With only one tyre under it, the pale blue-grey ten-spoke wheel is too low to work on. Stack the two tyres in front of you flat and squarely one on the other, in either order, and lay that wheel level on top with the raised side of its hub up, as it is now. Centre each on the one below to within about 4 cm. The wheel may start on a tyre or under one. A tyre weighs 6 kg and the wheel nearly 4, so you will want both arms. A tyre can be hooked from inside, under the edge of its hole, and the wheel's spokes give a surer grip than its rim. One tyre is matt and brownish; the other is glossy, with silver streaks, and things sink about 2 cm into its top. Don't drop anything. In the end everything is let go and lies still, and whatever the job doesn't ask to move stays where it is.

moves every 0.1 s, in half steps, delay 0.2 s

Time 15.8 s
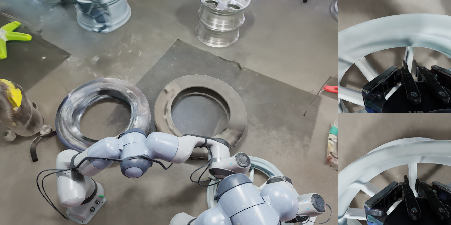C558 R637824297491600503439497421017e557680277 L581825335501600497549502587017e466722341

R484510499507496501522 L483510492507502506521
R467522496504494505510 L473536489504504509508
R462526494503492505500 L475552483502504508500
R464522495500494504500 L480548485499502507500
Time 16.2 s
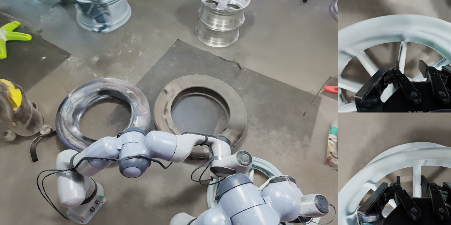C558 R641822298494600507438501422048e558680277 L583819337503600500547498588047e465720341

R476516496 L494532492
R489508501 L505514497
R497502504 L512502501
R502498504 L514494502
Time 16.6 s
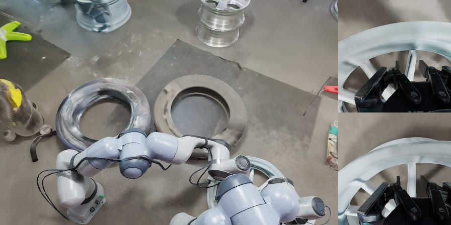C558 R637825297491599506440500420048e558680277 L579825334499600500548501588047e466721340

R504498503 L512492503
R503498501 L510494502
L506498499
hold
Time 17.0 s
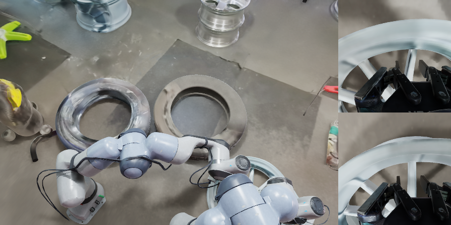C558 R636825297491599506440500420048e558680277 L580825335500600500548500588047e466721341

L501504497
L501504497
hold
hold
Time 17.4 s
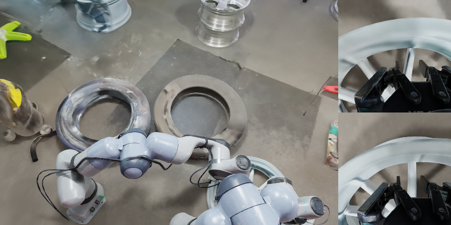C558 R637825297492599506440500420048e557680277 L580825335500600500548500588047e466722341

hold
hold
hold
hold
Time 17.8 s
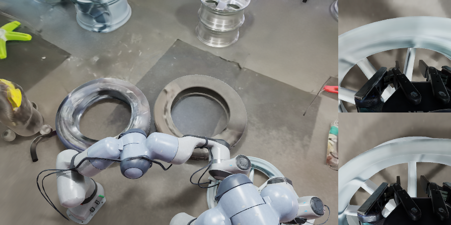C558 R637825297492599506440500420048e557679277 L580825335500600500548500588047e466722341

hold
R501484497 L497484499
R502468495 L496468495
R503428488 L491428491
R503394479 L486392489500502500500
R501362478 L479362492
R497346479 L472344497
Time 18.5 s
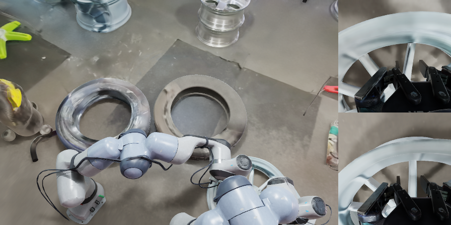C558 R638819297492599507440501420048e553678273 L582820333502600499548500588047e465720340

R471350496499498498492 L456358520491494509493
R450360506500494496492 L444380541483486515493
R413382525503490492492 L416418575472478520493
R383400542506486489500 L396448599464474521500
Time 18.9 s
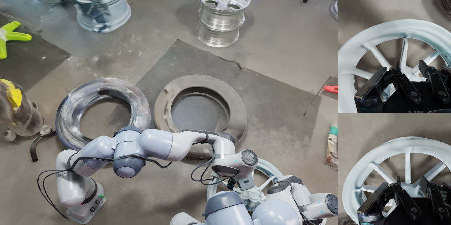C558 R637799298492599509441503420044e543675261 L581801334501600501547499588043e462713340

R358418555507486486500 L372468608461474520500
R344430559507484486500 L351474607463474520500
R342438563507486486500 L334476593466478518500
R344444564507486486500 L322472581470480516500
